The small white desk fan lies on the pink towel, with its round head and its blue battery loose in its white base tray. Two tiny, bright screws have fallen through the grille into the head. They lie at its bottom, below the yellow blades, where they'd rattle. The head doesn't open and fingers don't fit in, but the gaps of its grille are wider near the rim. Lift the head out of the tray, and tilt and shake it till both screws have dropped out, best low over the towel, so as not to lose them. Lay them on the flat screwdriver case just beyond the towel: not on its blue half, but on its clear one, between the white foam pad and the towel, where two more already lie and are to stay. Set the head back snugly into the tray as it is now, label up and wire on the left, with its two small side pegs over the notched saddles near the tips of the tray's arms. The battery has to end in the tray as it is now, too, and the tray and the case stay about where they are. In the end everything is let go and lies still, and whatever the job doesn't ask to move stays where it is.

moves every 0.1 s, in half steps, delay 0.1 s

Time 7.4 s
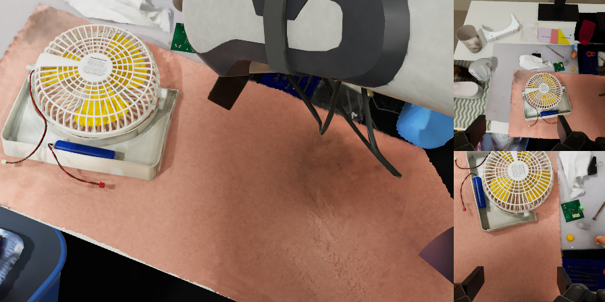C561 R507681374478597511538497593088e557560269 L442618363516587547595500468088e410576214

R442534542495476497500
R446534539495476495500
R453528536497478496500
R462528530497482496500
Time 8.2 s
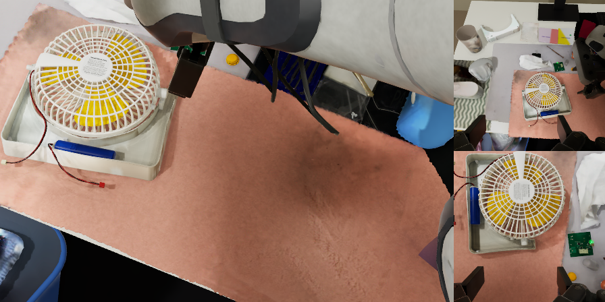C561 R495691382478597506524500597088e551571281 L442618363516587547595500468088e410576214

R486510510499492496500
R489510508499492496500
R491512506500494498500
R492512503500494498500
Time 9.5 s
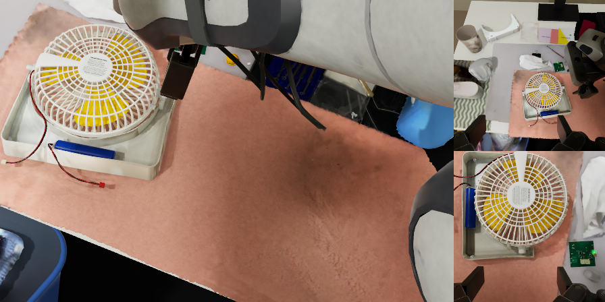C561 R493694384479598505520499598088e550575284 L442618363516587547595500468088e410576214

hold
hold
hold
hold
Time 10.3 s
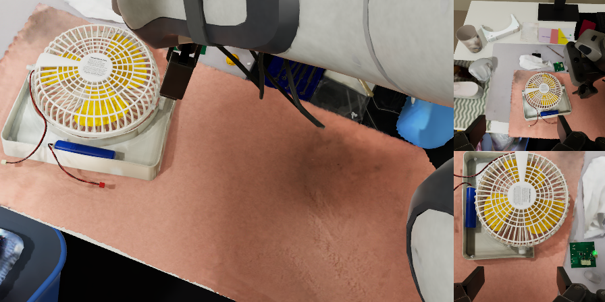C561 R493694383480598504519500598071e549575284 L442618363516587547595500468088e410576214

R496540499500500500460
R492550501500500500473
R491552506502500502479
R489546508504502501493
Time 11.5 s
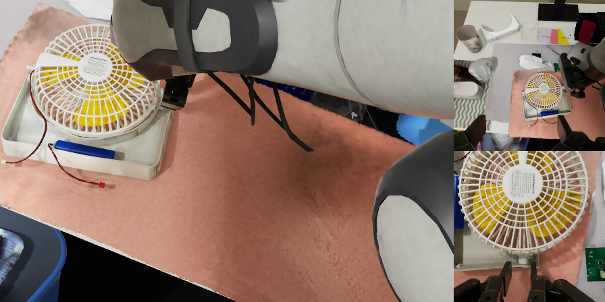C561 R491708382480598502519502598027e548582289 L442618363516587547595500468088e410576214

R491508508
R493506507
R493504507
R493502507
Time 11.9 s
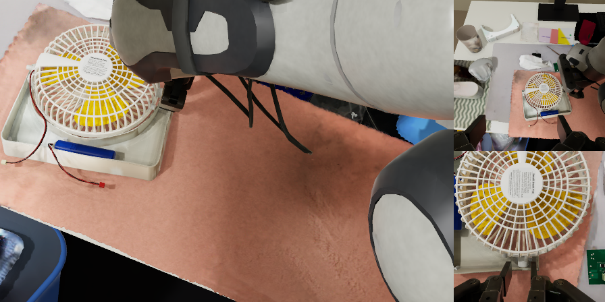C561 R491709383480598502519502598027e547583289 L442618363516587547595500468088e410576214

R493502507
R495502505
R496502501
hold
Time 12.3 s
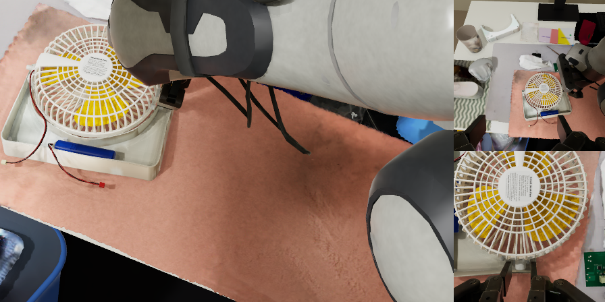C561 R490709384479598504519500598027e547583290 L442618363516587547595500468088e410576214

hold
hold
R504500499
R504500499
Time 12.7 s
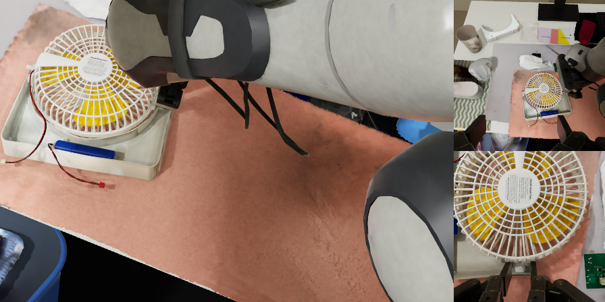C561 R490709384479598504520500598027e547583290 L442618363516587547595500468088e410576214

R504500499
R504500499
hold
hold
hold
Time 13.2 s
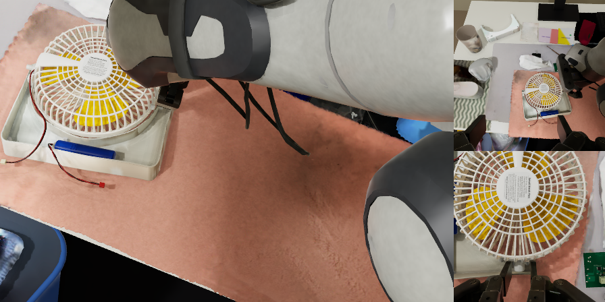C561 R490709384480598504520500598027e547583290 L442618363516587547595500468088e410576214

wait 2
R502500498500500500474
R502500498500500500474
R502500498500500500475
R502500498500500500487
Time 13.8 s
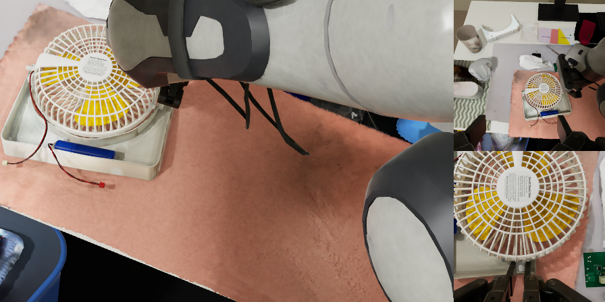C561 R490709384480598504520500598014e547583289 L442618363516587547595500468088e410576214

R502498498500500500487
R502498498500500500487
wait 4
R502490498
R502482498
R502458498
R504436497
R521418494
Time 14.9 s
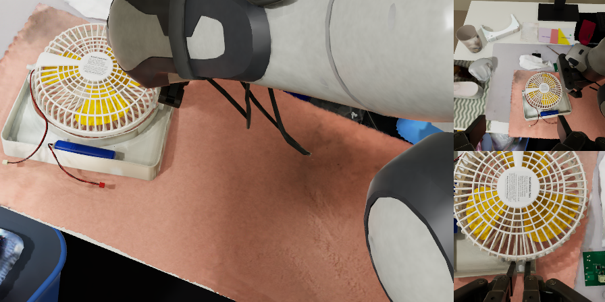C561 R490708384480598505520499598013e547582289 L442618363516587547595500468088e410576214

R540412487
R567430479496498501490
R587452474496496503490
R583472472497494505490
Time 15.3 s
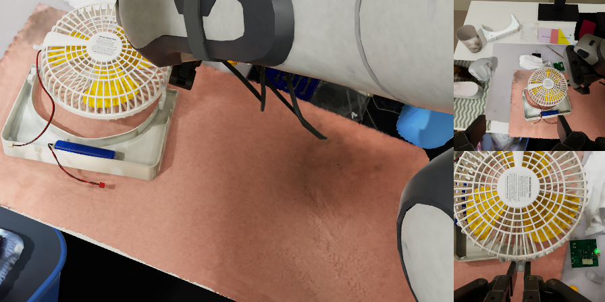C561 R496698384480598506521498598013e550576285 L442618363516587547595500468088e410576214

R580494469502492512490
R570506470506490521490
R546506474508490523490
R537512476511490529490
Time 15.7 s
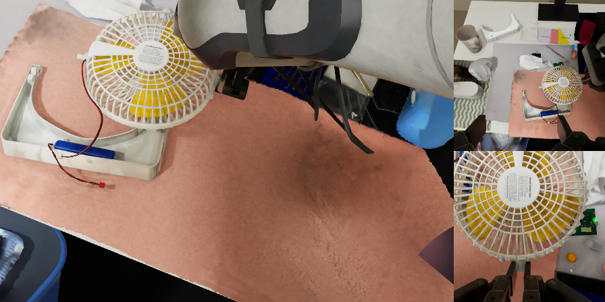C561 R511700380477597507518497598013e558571283 L442618363516587547595500468088e410576214

R523512480513488532490
R515510483515488532490
R514508490516488534490
R510504496515490532490
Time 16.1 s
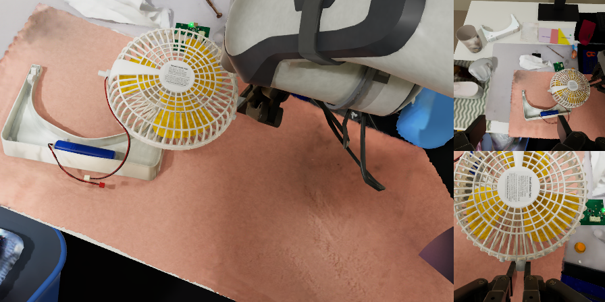C561 R516705376464593511513493599013e566570284 L442618363516587547595500468088e410576214

R505502503513492530490
R500502510513494528490
R492498515510496523490
R489498518510494525490
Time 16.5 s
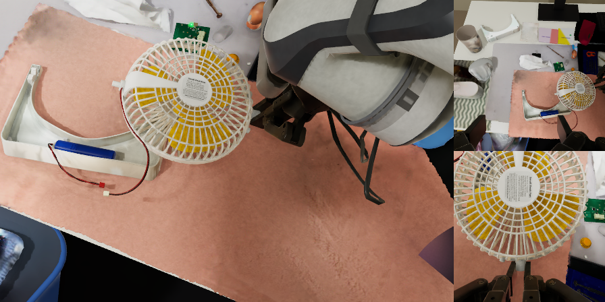C561 R520707374454588514510489599013e575571285 L442618363516587547595500468088e410576214

R487498518513494528490
R487498520513494530490
R491496522513496528490
R494494523510498527490
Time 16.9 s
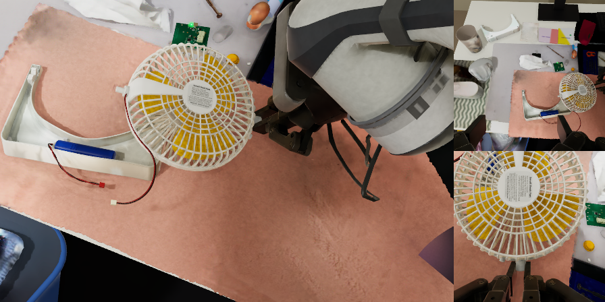C561 R520709373447583515507487599013e581574287 L442618363516587547595500468088e410576214

R490488526509500521490
R486482527507500517490
R482478527506502513490
R480476528506502511490
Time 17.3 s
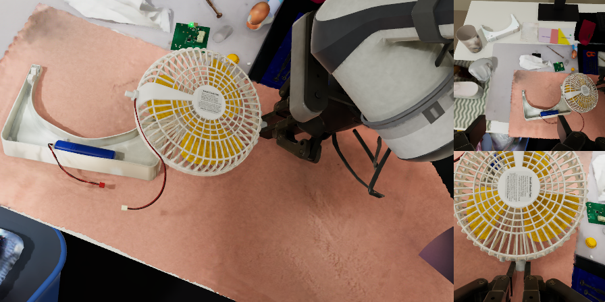C561 R521711373442580516507485599013e587577288 L442618363516587547595500468088e410576214

R480474528506502511490
R482476527506502511490
R488480526504502510490
R496486523503502508490
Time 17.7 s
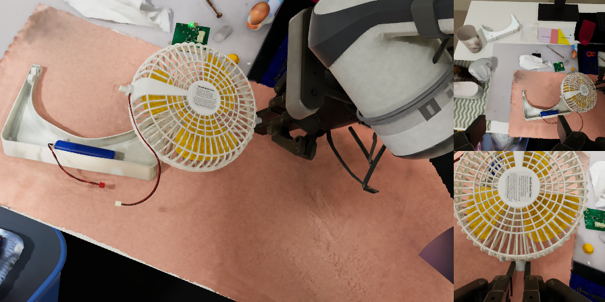C561 R519709374441579517507484598013e587577288 L442618363516587547595500468088e410576214

R498496514
R497502505
R496504499
R495502497
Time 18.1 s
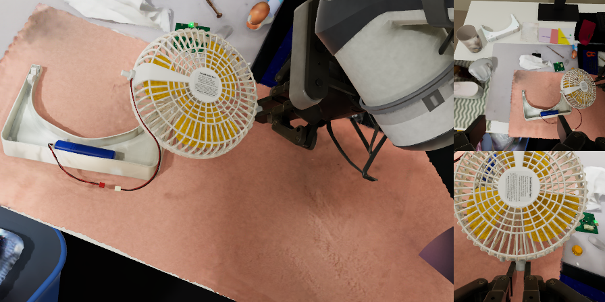C561 R519708377439577519509482598013e589578288 L442618363516587547595500468088e410576214

R495498497
R497496496
R500496498
R502496498
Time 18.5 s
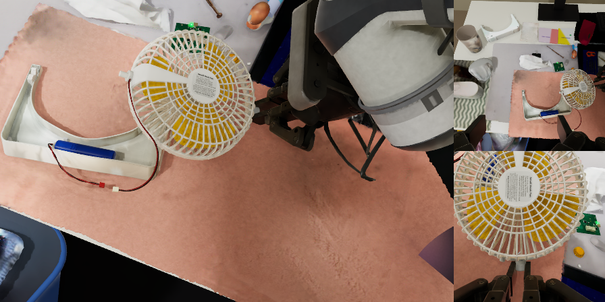C561 R519708377438577519508483598013e589578289 L442618363516587547595500468088e410576214

R502498498
R502498498
R504498497
R509496494497502494490
R515494493494502491490
R532490487491506481490
R548486482485510472490
R565478473479512459490
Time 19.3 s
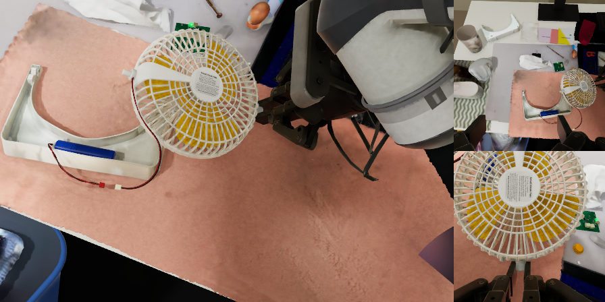C561 R521708377440578518510485598013e587576288 L442618363516587547595500468088e410576214

R575472465476514451490
R583466460477514447490
R584464458477516447490
R583462462483516446490
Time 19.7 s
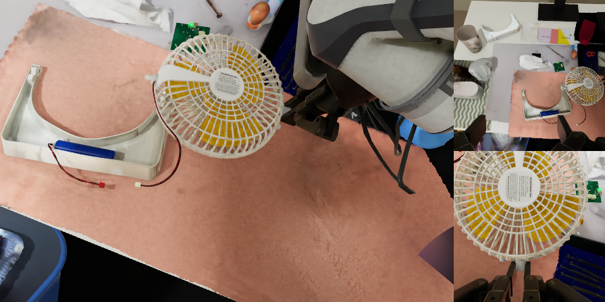C561 R530705375458590511513494599013e576569283 L442618363516587547595500468088e410576214

R580462469487516445490
R567456479495514444490
R559450486501512443490
R546444495505510444490
